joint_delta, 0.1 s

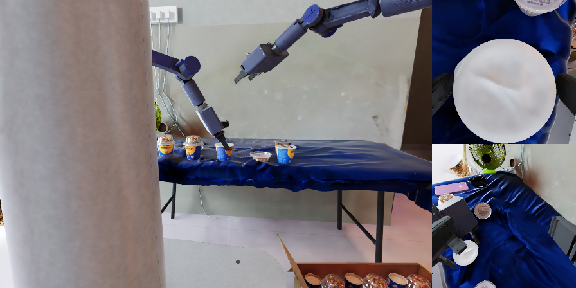R joints -32 50 48 -110 50 34 -26, 465 -146 295, 52 67 -53, 84 -52 16, 82. L joints 19 112 -37 -43 -20 46 23, 410 -79 61, 17 -47 -86, -94 -34 0, 81. Camera -411 -202 217, 97 18 -18, 18 -98 0

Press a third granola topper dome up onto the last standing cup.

R500500500500500500500501 L521469493371522591477501
